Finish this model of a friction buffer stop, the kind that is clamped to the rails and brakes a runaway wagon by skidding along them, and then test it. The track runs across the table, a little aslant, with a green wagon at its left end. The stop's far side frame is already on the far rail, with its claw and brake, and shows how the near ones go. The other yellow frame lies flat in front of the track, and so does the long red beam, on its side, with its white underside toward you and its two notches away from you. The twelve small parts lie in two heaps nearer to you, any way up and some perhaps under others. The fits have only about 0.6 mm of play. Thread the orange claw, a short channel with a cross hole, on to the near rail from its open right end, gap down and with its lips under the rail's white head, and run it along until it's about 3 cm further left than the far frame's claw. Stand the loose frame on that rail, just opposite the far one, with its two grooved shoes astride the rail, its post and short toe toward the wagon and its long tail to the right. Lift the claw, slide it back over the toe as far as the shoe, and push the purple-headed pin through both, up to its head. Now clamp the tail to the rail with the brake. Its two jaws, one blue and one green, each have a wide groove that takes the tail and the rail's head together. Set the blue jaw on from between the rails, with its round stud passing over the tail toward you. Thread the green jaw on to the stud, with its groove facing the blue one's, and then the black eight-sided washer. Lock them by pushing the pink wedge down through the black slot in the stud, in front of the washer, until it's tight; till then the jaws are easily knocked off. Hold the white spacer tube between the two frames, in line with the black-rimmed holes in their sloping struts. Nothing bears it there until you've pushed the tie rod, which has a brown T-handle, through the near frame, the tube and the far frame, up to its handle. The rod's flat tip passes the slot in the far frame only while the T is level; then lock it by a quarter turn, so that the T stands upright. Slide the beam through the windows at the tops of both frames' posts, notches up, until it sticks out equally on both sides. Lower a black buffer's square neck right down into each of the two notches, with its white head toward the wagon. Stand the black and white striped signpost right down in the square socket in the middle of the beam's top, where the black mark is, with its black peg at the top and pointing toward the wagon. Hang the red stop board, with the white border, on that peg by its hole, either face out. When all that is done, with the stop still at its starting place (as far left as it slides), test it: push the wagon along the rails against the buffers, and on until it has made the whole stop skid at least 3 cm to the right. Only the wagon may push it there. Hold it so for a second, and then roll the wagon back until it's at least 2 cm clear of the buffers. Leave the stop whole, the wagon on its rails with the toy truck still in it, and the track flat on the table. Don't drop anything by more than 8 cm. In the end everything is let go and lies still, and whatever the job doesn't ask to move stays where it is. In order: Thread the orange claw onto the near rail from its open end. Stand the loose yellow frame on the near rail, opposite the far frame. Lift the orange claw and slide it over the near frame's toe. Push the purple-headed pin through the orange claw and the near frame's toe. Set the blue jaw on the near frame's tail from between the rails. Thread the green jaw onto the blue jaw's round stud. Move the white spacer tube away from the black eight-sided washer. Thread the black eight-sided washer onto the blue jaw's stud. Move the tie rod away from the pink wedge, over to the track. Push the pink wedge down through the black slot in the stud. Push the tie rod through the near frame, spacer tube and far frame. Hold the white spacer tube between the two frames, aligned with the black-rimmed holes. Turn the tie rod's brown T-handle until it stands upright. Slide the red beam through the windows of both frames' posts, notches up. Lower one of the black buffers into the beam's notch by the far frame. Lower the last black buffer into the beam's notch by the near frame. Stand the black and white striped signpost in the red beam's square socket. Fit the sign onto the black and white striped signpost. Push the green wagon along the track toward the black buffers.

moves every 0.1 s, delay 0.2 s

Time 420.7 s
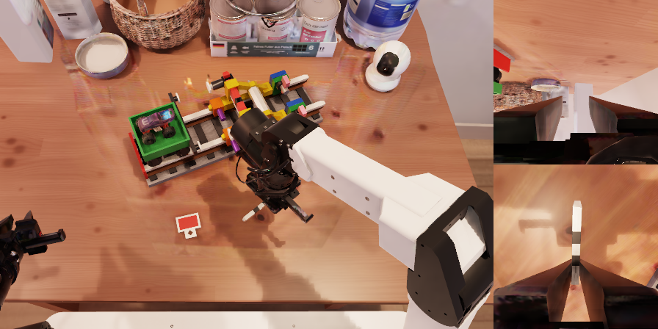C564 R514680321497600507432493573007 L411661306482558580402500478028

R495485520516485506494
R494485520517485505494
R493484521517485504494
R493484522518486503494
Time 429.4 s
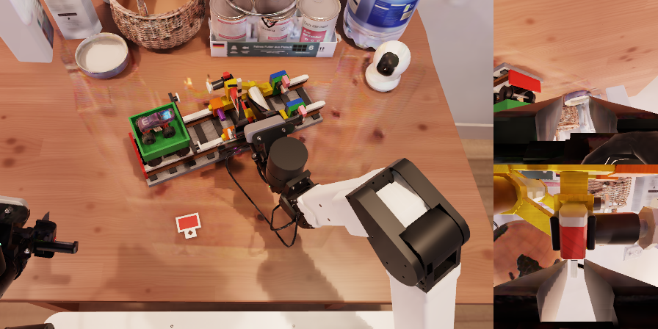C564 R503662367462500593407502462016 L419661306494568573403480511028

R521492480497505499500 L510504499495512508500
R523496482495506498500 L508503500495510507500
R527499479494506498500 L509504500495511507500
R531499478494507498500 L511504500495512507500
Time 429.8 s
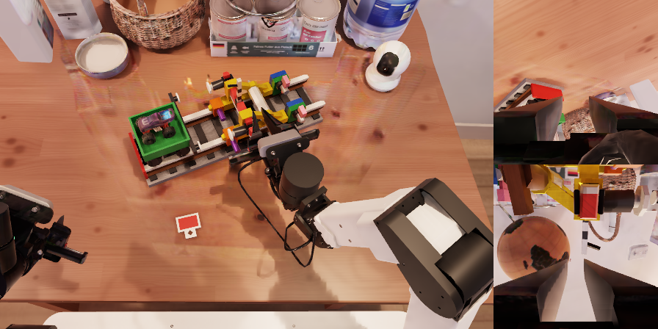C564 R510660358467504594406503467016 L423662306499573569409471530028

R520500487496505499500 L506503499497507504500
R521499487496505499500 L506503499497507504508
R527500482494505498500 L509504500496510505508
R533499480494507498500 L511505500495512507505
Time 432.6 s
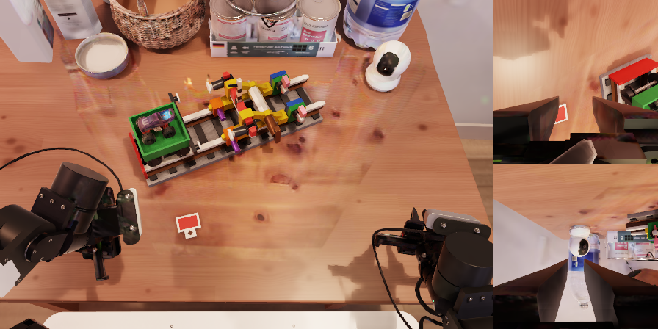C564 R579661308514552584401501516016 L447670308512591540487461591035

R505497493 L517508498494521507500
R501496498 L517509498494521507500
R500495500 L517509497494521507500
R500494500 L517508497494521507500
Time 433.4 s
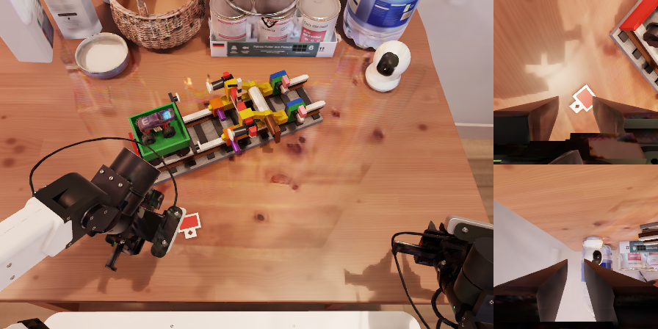C564 R584662304517559579402500520016 L460675309512596524540473587035

R500498500 L514510496494522506500
L514510495494521506500
L513510495493521506500
L513511495493522506500
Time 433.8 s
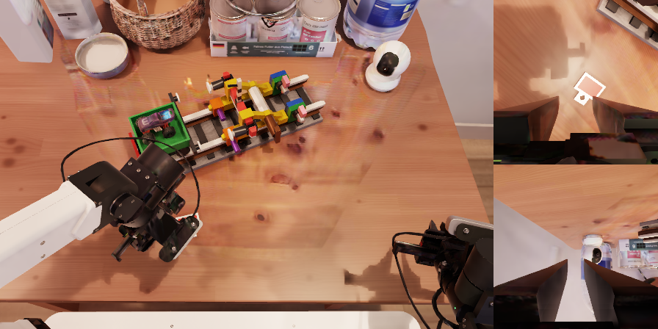C564 R584661304517558580402500520016 L466678310510598517564481574035

L511511494493522506500
L510511494493522506500
L509512494493522506500
L509513494493522506500
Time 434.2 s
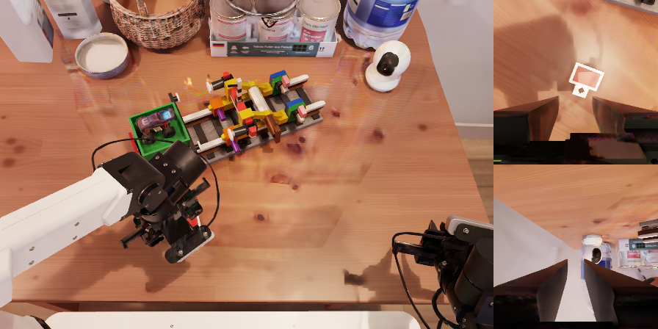C564 R584661304516558580402500520016 L471681310506599510583489555035

L504509493494514504500
L502509493494512504500
L502510493494512504500
L502511493494512504500
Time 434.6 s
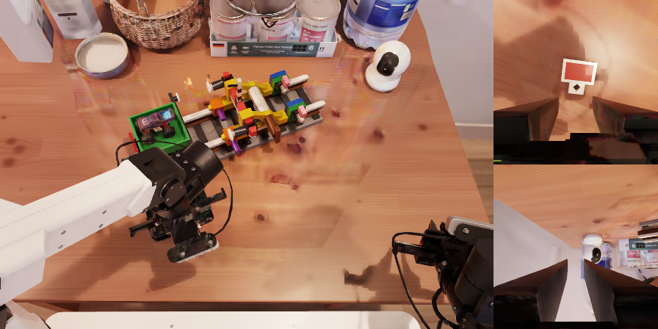C564 R584661304516557580402500520016 L475684310502600505593496536035

L500507493495508503500
L499507494496504502500
L499509494496501502500
L499511494497501501500
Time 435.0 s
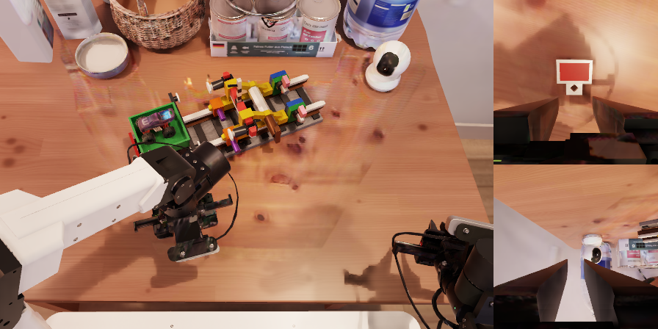C564 R584661304516557580402500520016 L476687310500600503597499525035

L499511494497501501500
L498508494497500501500
L498505493497500501500
L498504493496500502500
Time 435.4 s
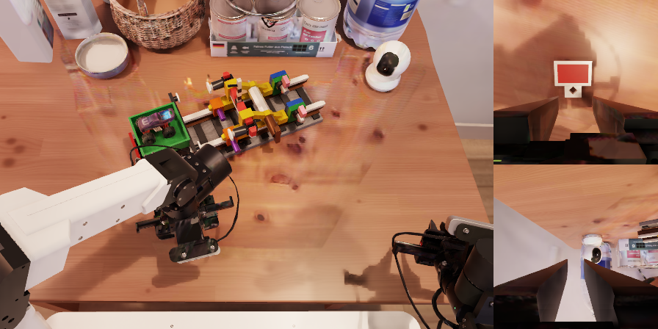C564 R584661304516557580402500520016 L476689311500600503597499525035

L498504493496500502500
L497503493497500502500
L497503493497500501500
L497503495497500501500
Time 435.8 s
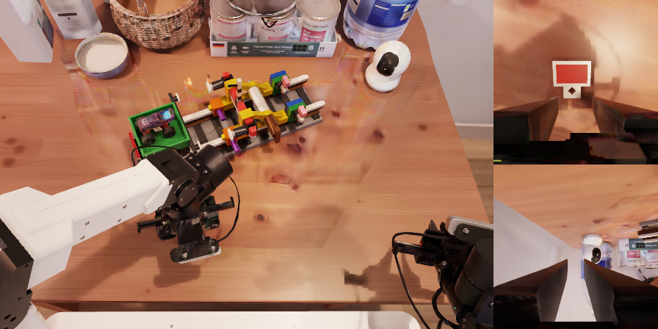C564 R584661304516557580402500520016 L477689310500600502597500524035

L498502497
L499501498
hold
hold
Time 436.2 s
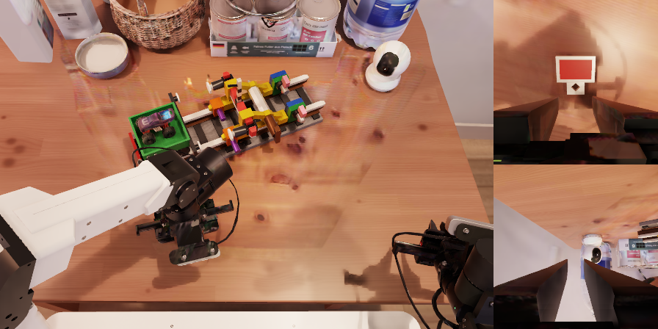C564 R584661304516557580402500520016 L476690309499600500597501524035

hold
L500506500
L499512501
L500514501
L501512502
L501510502
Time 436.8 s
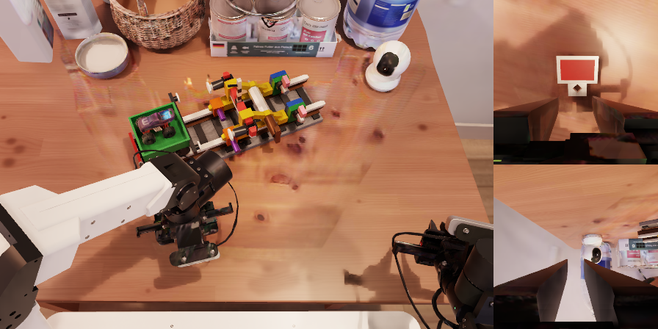C564 R584661304516557580402500520016 L476693308498600499597502524035

L501509501
L501506501501500500474
L500503501501500500474
L500501501501500500486
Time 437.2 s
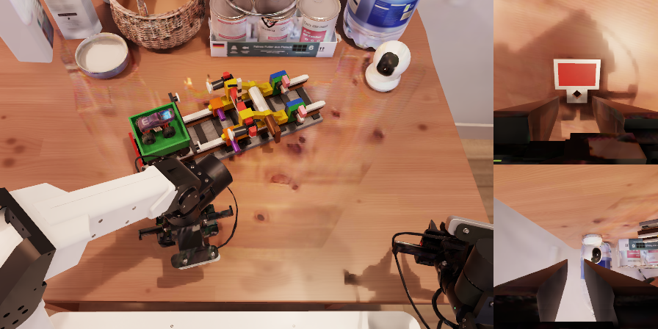C564 R584661304516557580402500520016 L476696309498600499597502524030

L500501501501500500489
L500501501501500500489
L500501501501500500489
L499493502
L499486502
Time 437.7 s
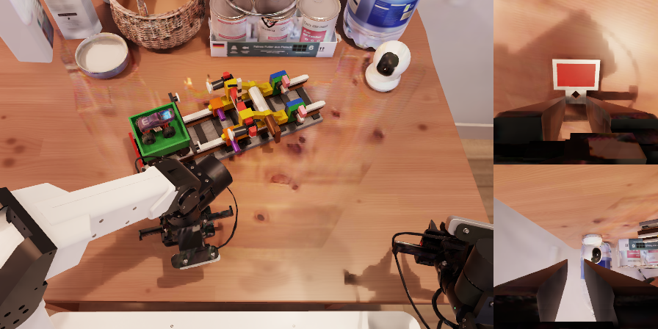C564 R584661304516557580402500520016 L476697309499600499597502524021

L499479501
L499476500
L498480499
L498485498
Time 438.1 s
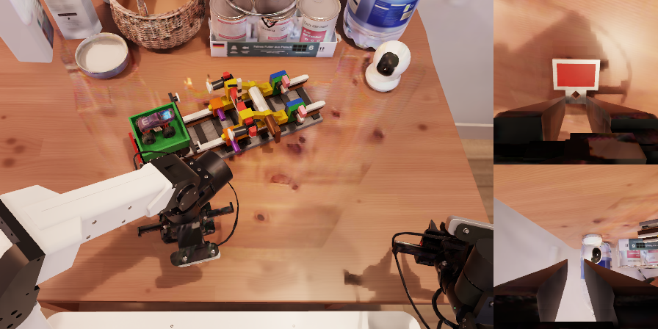C564 R584661304516557580402500520016 L476692309499600500597501524021

L499491499
L499495500
L499497500
L499497500
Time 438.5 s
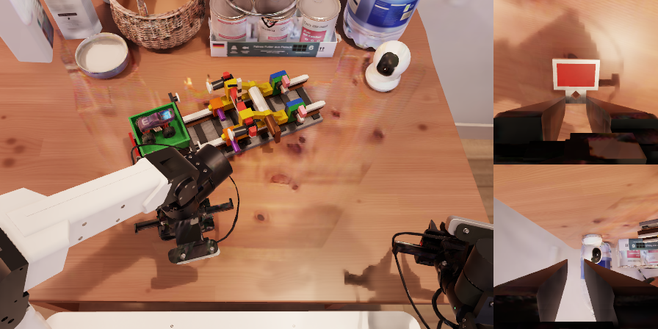C564 R584661304516557580402500520016 L476688309499600500597501524021

L499497500
L499497500
L500498500
hold
hold
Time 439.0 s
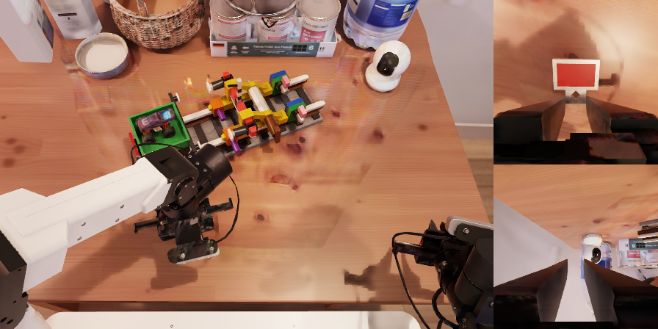C564 R584661304516557580402500520016 L476687309498600500597502524021

hold
L500492503
L500484507
L500482509500494497490
L500483509500489494490
L502484510500484490490
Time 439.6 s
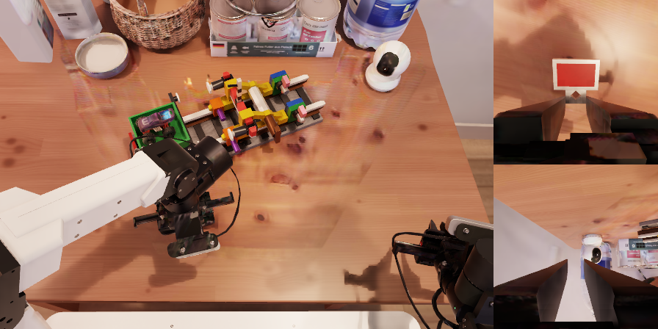C564 R584661304516557580402500520016 L476683311499600501597501525021

L504484511500482488490
L505485513500481487490
L506485514500481486490
L506485515500481486490
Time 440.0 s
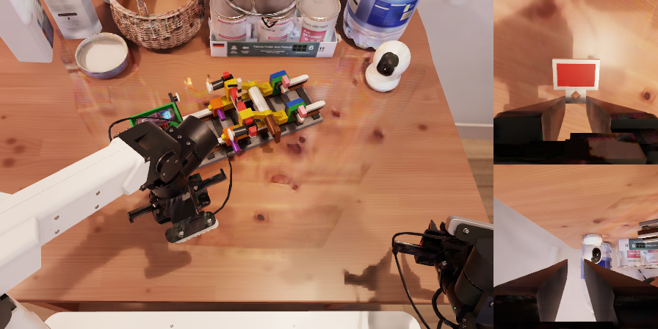C564 R584661304516557580402500520016 L476677315510599502590490542021

L506484516500482486490
L507485516499482485490
L507485516499482485490
L507485517499482484490
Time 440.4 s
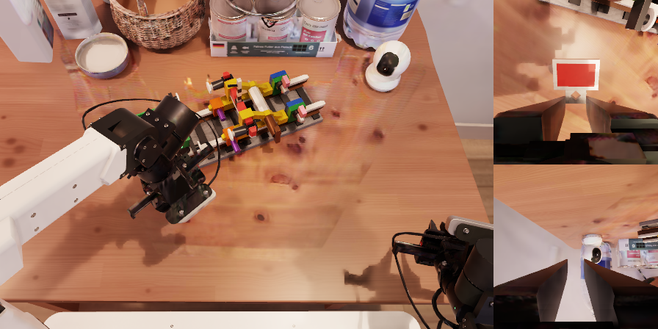C564 R584661304516557580402500520016 L477671321524597507575477562021

L507484518499482484490
L508485519498483484490
L508485519497484483490
L507485520497484483490
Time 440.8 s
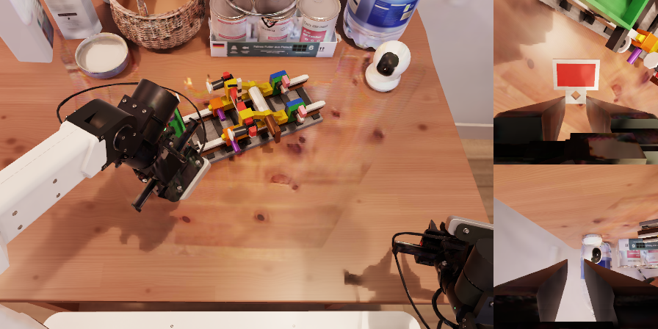C564 R584661304516557580402500520016 L478666327539591512555467577021

L507485520497484482490
L508485521497485482490
L508486521496485482490
L508488521496486482490
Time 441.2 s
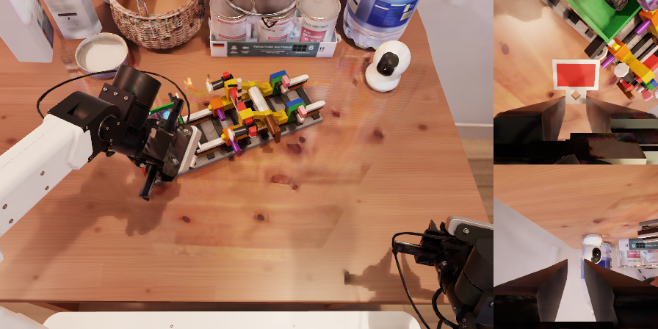C564 R584661304516557580402500520016 L479661334552583518531462587021

L507488521495486481490
L507489522495487481490
L507489522495488480490
L508490523494489480490
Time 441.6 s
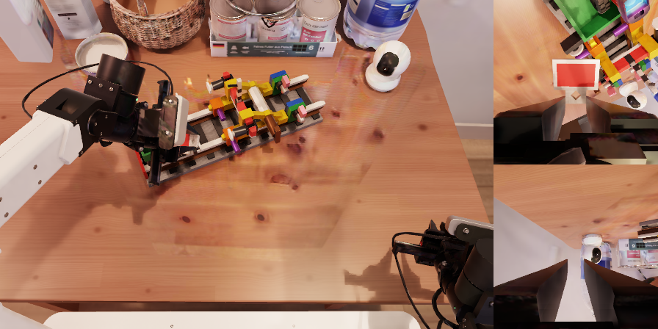C564 R584661304516557580402500520016 L481657341564572525506463593021

L508489523494489480490
L507490524494490480490
L507490524494491479490
L508492525493492479490
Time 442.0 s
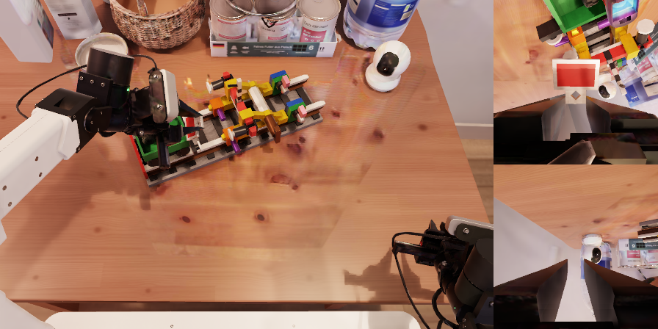C564 R584661304516557580402500520016 L483654349575559530484471594021

L509493525493493479490
L509495526493494479490
L509496525493495479490
L506497516496497486490
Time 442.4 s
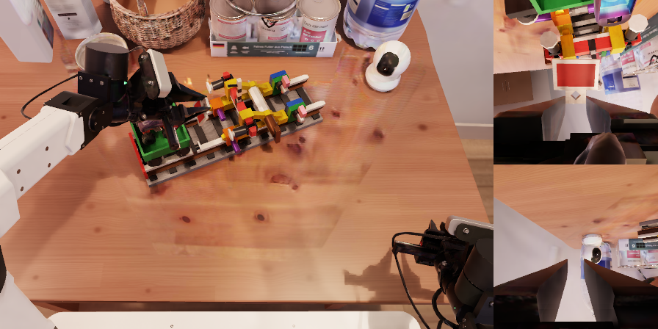C564 R584661304516557580402500520016 L485653358584543534469486594021

L507498513498498490490
L509500512499499492490
L510502513498500493490
L508499511499500494490
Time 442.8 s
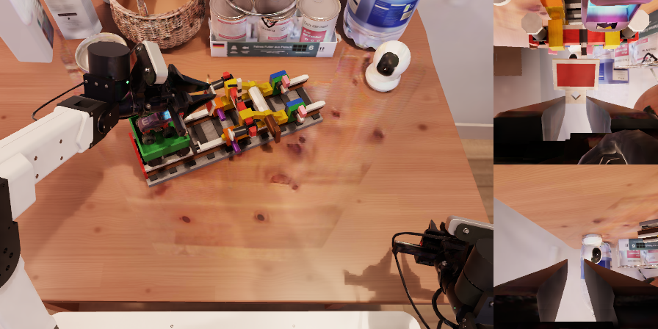C564 R584661304516557580402500520016 L488653364588531536462498593021

L507498508500500495490
L507500506501500497490
L507500505
L507501506
